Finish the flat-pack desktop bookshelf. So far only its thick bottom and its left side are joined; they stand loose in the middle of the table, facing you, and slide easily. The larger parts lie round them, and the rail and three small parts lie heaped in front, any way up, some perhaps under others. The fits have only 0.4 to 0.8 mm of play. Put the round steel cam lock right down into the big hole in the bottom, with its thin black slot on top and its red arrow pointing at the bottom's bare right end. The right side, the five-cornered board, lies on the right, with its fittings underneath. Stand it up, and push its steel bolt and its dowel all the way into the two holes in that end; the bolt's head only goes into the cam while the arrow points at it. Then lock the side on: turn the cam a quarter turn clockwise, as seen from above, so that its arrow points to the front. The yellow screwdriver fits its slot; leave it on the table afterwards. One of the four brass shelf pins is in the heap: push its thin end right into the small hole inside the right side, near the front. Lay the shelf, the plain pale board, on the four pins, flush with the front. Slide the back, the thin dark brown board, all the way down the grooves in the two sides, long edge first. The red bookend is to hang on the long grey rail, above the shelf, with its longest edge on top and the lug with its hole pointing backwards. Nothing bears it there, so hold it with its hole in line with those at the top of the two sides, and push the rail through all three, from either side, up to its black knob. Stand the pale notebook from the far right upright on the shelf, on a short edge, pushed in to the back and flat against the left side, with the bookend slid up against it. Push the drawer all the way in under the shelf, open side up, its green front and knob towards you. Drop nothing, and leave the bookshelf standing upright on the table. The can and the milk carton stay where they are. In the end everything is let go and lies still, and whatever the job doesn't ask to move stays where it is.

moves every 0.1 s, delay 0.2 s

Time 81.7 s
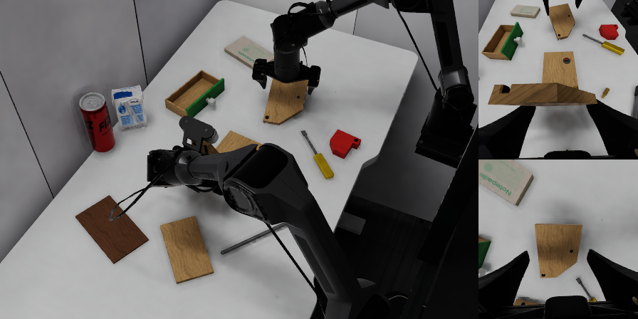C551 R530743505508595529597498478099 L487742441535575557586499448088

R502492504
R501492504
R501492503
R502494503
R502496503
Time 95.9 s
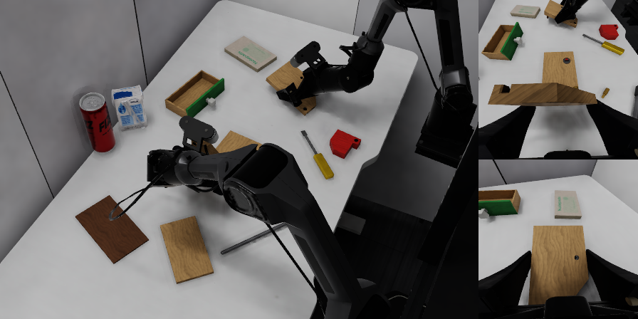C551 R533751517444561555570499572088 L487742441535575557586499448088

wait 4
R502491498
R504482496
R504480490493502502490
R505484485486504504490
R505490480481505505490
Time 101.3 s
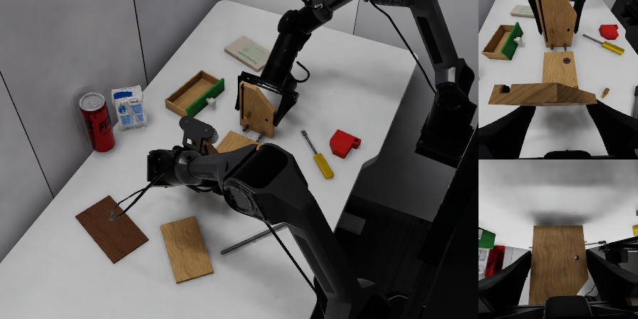C551 R510743479459560431586500449088 L487742441535575557586499448088

R498500497
R496499495
R496499495
R496500495
R497501494
R496501493
R496501493
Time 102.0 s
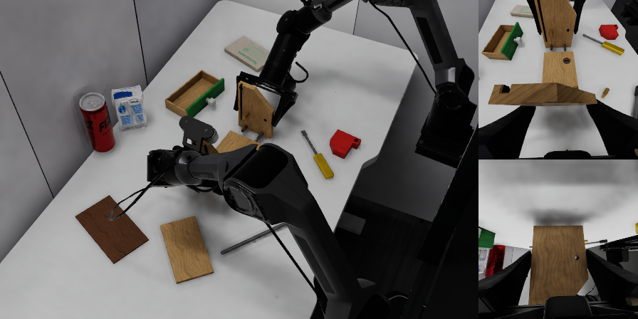C551 R509743478459559431586500449088 L487742441535575557586499448088

R496501494
R495501493
R496500494
R497500496
R498500498
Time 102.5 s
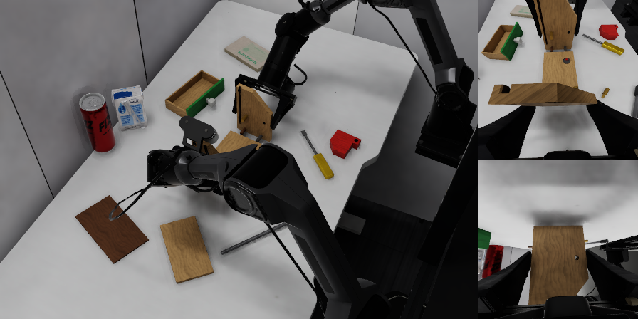C551 R508743476459560431586499449088 L487742441535575557586499448088

R498500498
R498500498
R498500499
hold
hold
hold
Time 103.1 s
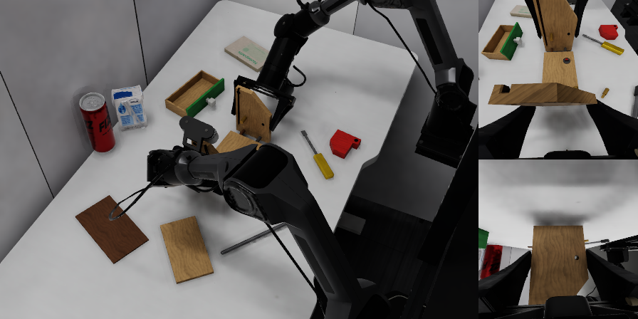C551 R507743475459560431586500449088 L487742441535575557586499448088

hold
R498500498503501498490
R496500495505501497490
R496499494505501497490
R498499496503500498490
R498500497
R499499496502499502490
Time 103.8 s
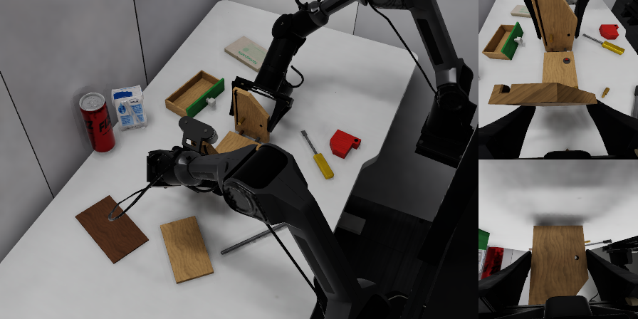C551 R506743474460564434585498447088 L486742441535575557586499449088

R500499496503499505490
R502499497503499504490
R502499497502499503490
R501500499500500500490
R500500500499499497490
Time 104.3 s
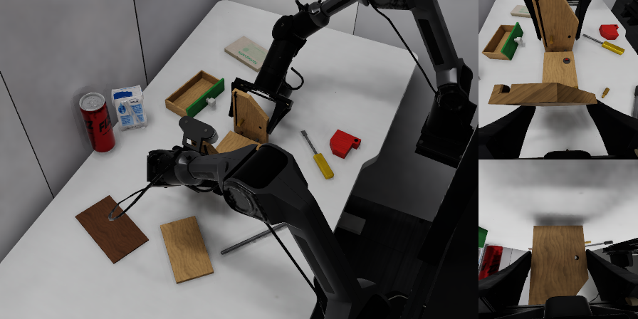C551 R506743473459564435585501447088 L486742441535575557586500448088

R499500498499499498490
R499499497500499500490
R500499497
R501500497
hold
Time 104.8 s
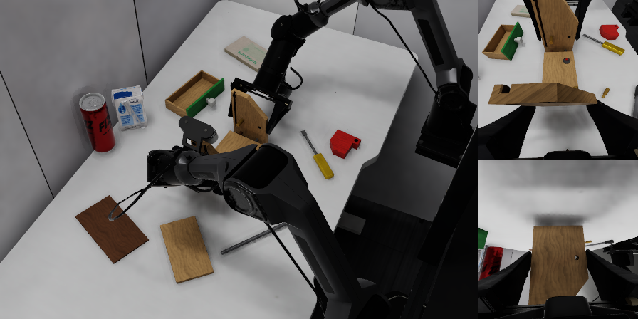C551 R505743473460564435585500447088 L486742441535575557586499449088

hold
hold
hold
R499500498
R498500496499499501490
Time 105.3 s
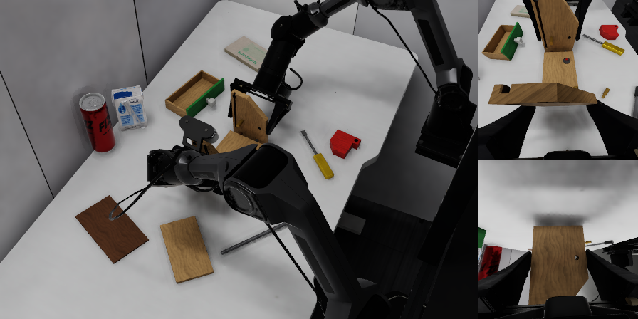C551 R505743472460564435585500448088 L487742441535575557586499448088

R497500494498499501490
R496500493497499502490
R495499492497498502490
R495499491497498502490
R496499493
R497499495
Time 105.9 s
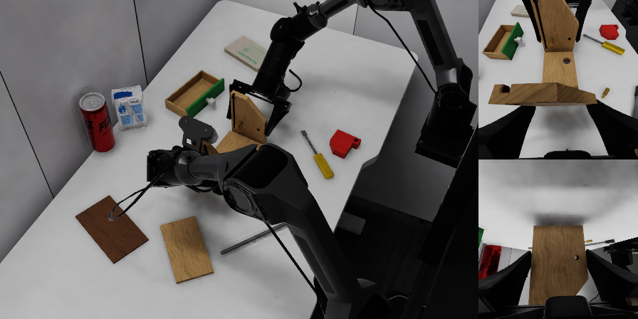C551 R504743471459562433585500448088 L486742441535575557586499449088

R498499497
R499499498
R499499498
R499499498
hold
hold
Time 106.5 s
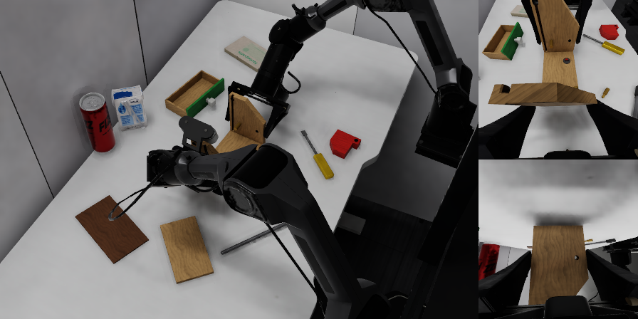C551 R504743470459561432586501448088 L486742441535575557586500449088

hold
hold
R500499499500500499514
R500500499500500499512
R500500499500500500508
